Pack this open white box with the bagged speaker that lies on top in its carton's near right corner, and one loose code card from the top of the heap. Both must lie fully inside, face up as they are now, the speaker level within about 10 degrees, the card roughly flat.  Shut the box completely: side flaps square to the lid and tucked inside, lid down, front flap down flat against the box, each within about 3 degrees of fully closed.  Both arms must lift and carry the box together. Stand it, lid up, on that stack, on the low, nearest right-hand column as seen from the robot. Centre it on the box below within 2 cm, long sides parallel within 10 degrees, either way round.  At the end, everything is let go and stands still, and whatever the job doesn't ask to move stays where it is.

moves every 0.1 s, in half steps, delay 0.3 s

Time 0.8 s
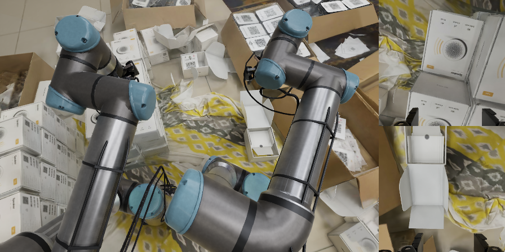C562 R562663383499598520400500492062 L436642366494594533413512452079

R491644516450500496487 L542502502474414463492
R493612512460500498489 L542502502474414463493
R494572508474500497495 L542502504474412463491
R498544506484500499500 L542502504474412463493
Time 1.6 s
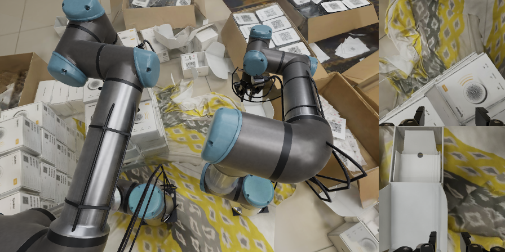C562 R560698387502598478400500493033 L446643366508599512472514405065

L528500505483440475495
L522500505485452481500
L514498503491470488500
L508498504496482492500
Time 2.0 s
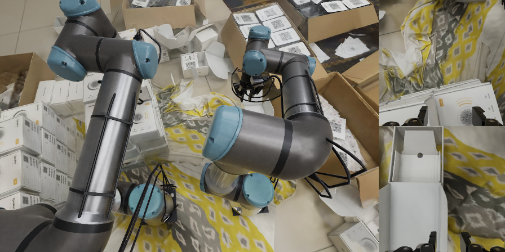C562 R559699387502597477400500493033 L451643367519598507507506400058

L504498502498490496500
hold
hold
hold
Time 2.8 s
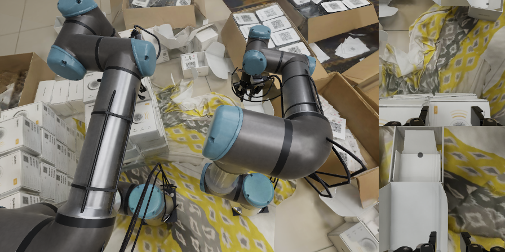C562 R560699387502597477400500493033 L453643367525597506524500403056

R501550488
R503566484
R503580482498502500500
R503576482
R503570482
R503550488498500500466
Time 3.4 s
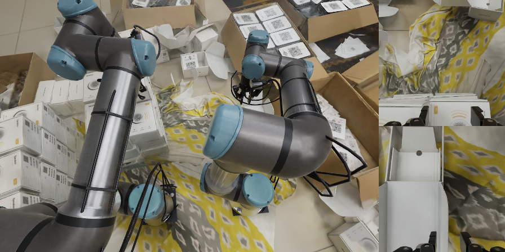C562 R560704386502597477400500493033 L453643367525597506525500403056

R502532492500500500466
R502518494500500500466
R500510496
R500506498500500500479
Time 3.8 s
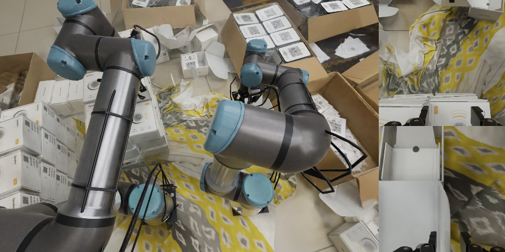C562 R560712384502597477400500493033 L453643367525597506524500403056

R500504498500500500493
hold
hold
hold
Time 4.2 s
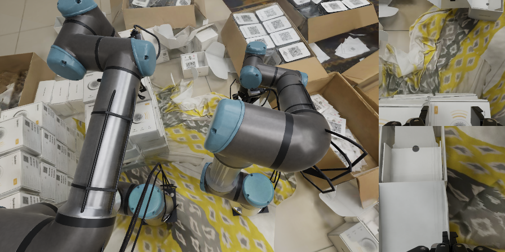C562 R560713384502597477400500493003 L453643367525597506524500403056

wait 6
R494498502
R486498507
R469498513500496502497
R449498522
R422496536502492502497
R398496545502490500496
R382496550502488500496
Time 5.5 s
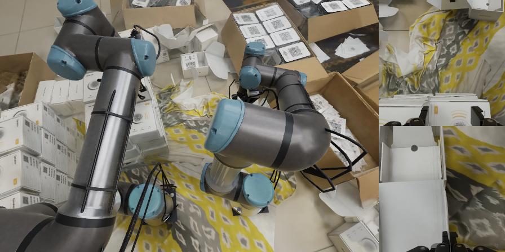C562 R559714384502597476400500493003 L453643367525597506524500403056

R372496554504486500497
R368496556504486500497
R364496556504486500497
R363496558504486500497
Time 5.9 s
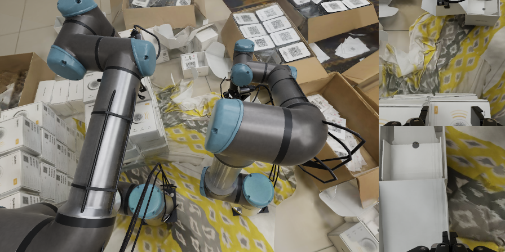C562 R548714389502597477401500489003 L453643367525597506524500403056

R363496558502484500497
R363496558502484500497
R362496556502484500497
R362496556504486500497
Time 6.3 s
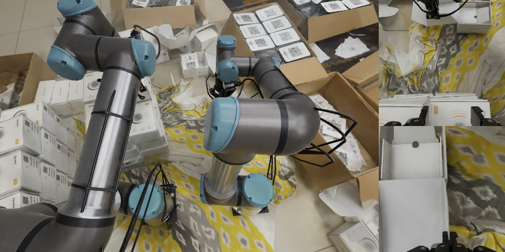C562 R532713395503598478401500483003 L453643367525597506524500403056

R360496557504486500497
R360496557504486500497
R361496559504486500497
R372496554502486500497
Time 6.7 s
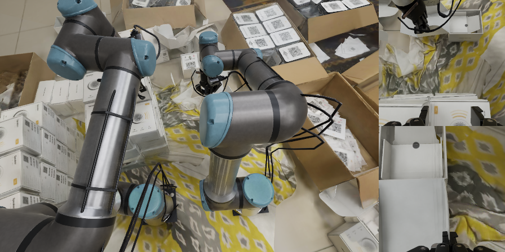C562 R515713402505598479403500477003 L453643367525597506524500403056

R384496549502488500497
R406496540502490500497
R421496532502492500497
R447496522502494500497
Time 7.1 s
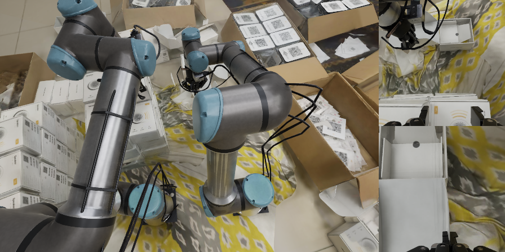C562 R499713409506598481404500471003 L453643367525597506524500403056

R467498514
R480498509500498500519
R490498504500498500519
R494498504500500500519
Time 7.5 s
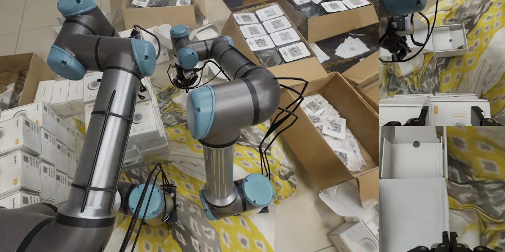C562 R490713412506598482405500468003 L453643367525597506524500403056

R496498502500500500519
R498498502502500500508
R498498502
R498496502
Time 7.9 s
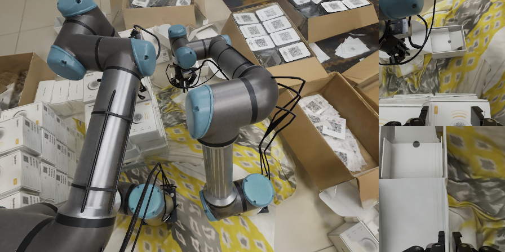C562 R488713413506598481405500467017 L453643367525597506524500403056

hold
R500496502
R500496502
R500496502
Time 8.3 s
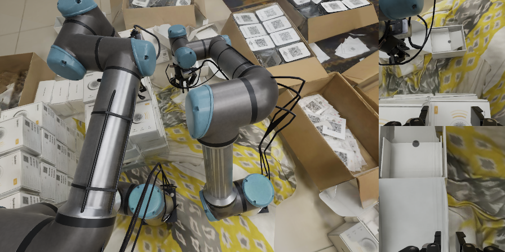C562 R488713413506598482405500468021 L453643367525597506524500403056

R500496502
R498476504500500500515
R496456508500500500515
R495436512500500500515
R495422514500500500515
R495430512
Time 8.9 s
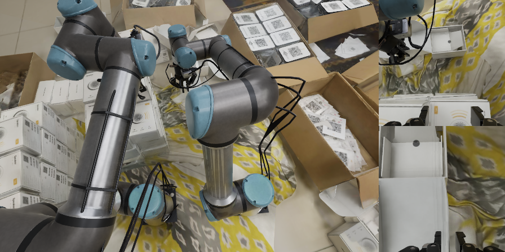C562 R488712413506598482405500467021 L453643367525597506524500403056

R496440510
R496460506
R498476504
R498486502
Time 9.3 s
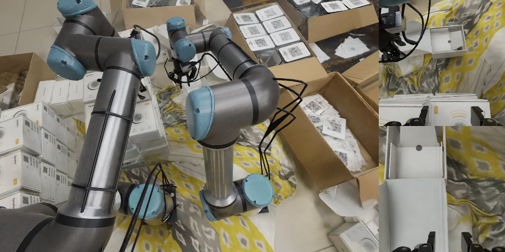C562 R487704415506598482405500467036 L453643367525597506524500403056

R498494502
hold
hold
hold
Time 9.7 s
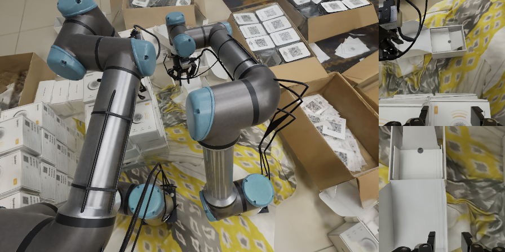C562 R487701416506598482405500467036 L453643367525597506524500403056

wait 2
R512496501
R522488505
R557468515
R587448526
R628434538504500496500
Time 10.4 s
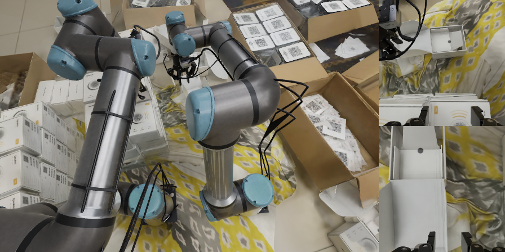C562 R487700416506598482405500467036 L453643367525597506524500403056

R658426549508498490500
R683430556513498481500
R697436563517498473500
R707444566520496467500
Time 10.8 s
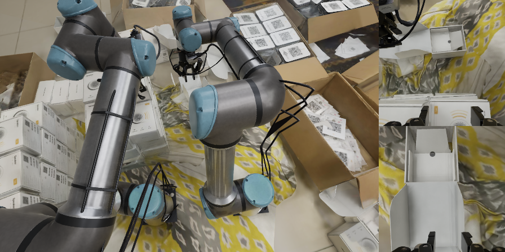C562 R496695419507598482405501467036 L453643367525597506524500403056

R712448570524496463500
R713452570524496461500
R715452568524496459500
R715452568524498459500
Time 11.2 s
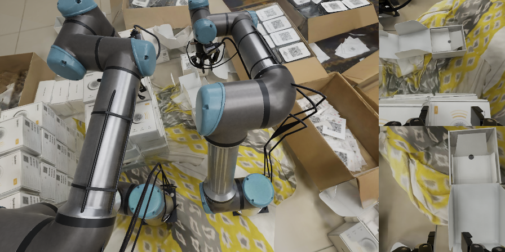C562 R519688426517598489406512467036 L453643367525597506524500403056

R715452568526498459500
R715452568526498459500
R715452568526498459500
R715452568526496459500
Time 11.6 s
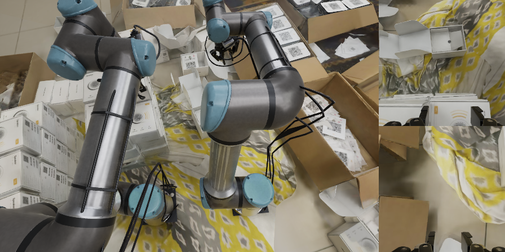C562 R544682435533595499411531467036 L453643367525597506524500403056

R715452568524496459500
R713458568524498459500
R709466568522498461500
R689490567518498467500
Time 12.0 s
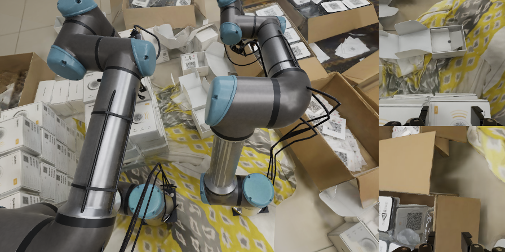C562 R570676444548587510418549471036 L453643367525597506524500403056

R669514568515498473500
R635542564509500482500
R609564559505500488500
R578562548504500494500
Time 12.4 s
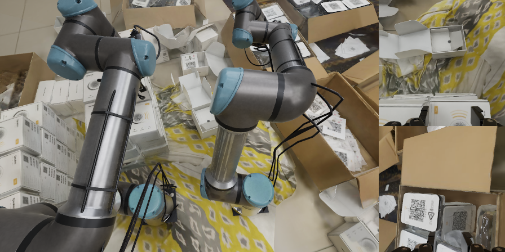C562 R594672452561577519427564475036 L453643367525597506524500403056

R556556537
R535540524
R521526515
R510514508
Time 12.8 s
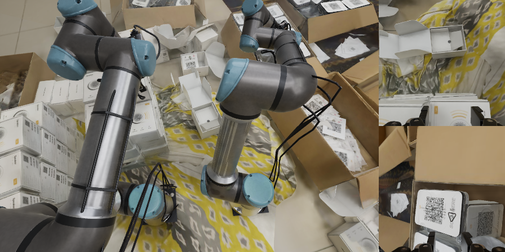C562 R608678459565573521431569477036 L453643367525597506524500403056

R506508504
R504504502
hold
hold
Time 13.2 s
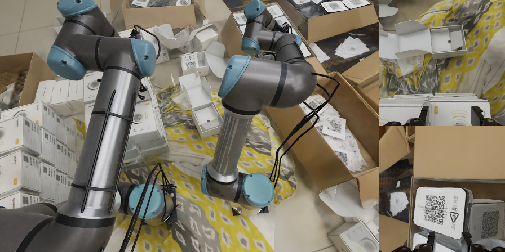C562 R611682462566572522431569478036 L453643367525597506524500403056

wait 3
R500504498502500498500
R502510496504500496500
R508526492508502492500
R511540487513502487500
R517558485517502481500
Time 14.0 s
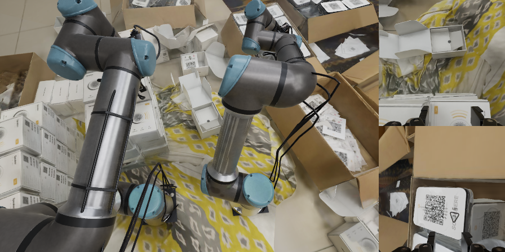C562 R612682462566572522431569478036 L453643367525597506524500403056

R521572481523502479500
R523578481525502477500
R525580479525504477500
R525566485519504481500
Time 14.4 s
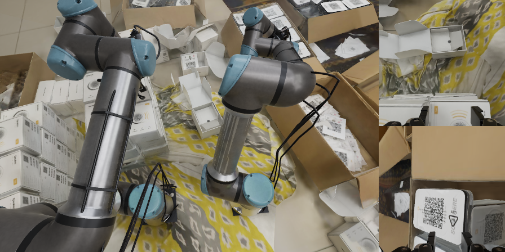C562 R613686461569568525435573482036 L453643367525597506524500403056

R526554491513502485500
R524540497508502490500
R524532503504500494500
R522526505
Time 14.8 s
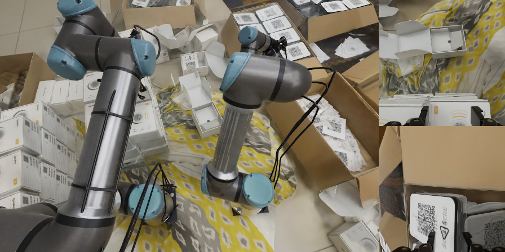C562 R616695459575558530442581490036 L453643367525597506524500403056

R522522507
R522514507
R522508507
R520504507
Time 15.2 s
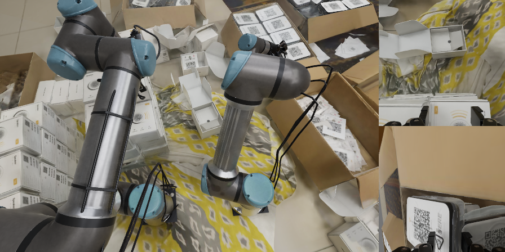C562 R619700459577555531444583492036 L453643367525597506524500403056

R516500505
R512498503
R508498502
R506498502
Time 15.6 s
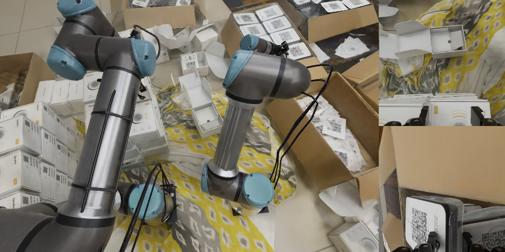C562 R622700460577555532444583492036 L453643367525597506524500403056

hold
R502500500500502498463
R500500500500502498463
R500500500500502498463
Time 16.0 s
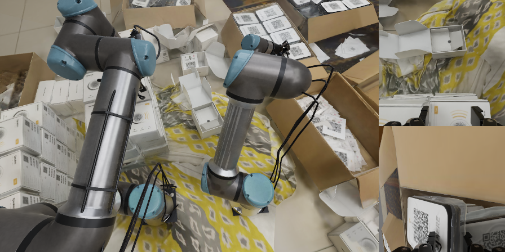C562 R623700461577555532444583492036 L453643367525597506524500403056

hold
R496504500500500500469
R496502500500500500469
R496502500500498500469
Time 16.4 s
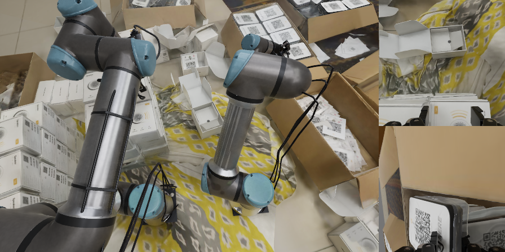C562 R623700461578554531445583493030 L453643367525597506524500403056

hold
hold
hold
hold
hold
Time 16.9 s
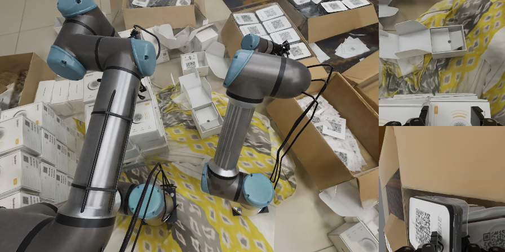C562 R623700461578554531445583493030 L453643367525597506524500403056

hold
hold
hold
R500498500
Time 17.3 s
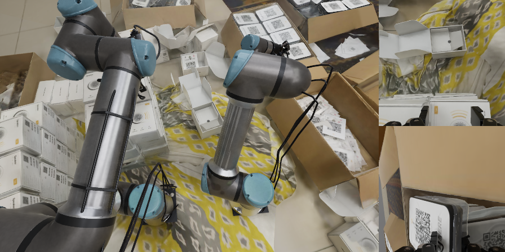C562 R623700461578554532446584493030 L453643367525597506524500403056

R500494500
R500484500
R500474498
R500460498
R500446498500502502490
R496424498496502508490
R490406496491502514471
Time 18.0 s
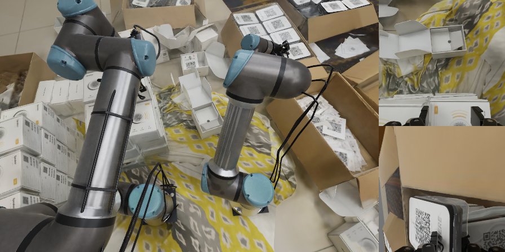C562 R623699461578554532445583492030 L453643367525597506524500403056

R482386493485500521472
R476370491479500525473
R471360487477500529474
R467354484475500531490
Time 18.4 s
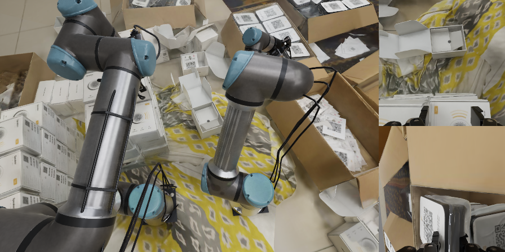C562 R622692461576558530442581490026 L453643367525597506524500403056

R451368470477510529490
R432382459481518525490
R399412437487536517490
R370438420492550510490
